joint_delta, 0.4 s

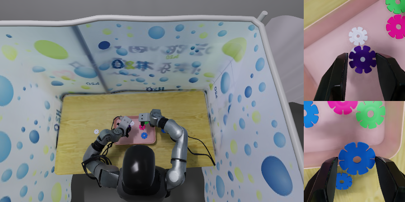R joints -106 -27 100 23 52 47 47, 309 -37 66, -1 9 -100, 100 -5 -1, 40. L joints -37 50 -17 -23 -87 74 36, 276 114 67, 48 -28 -83, -50 -87 0, 29. Camera 44 -23 1134, 36 0 -93, 4 -100 2

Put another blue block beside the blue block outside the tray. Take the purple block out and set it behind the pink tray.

R509472512513484469515460 L426495448596524484466489
